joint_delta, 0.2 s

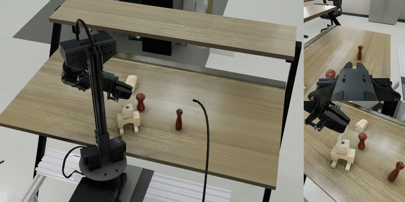R joints 44 3 46 -58 88 141, 218 17 125, 32 -86 -39, -94 -35 1, 7. Camera -591 -293 839, 73 22 -65, 28 -96 0

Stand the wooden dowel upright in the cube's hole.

R487509502492495512493
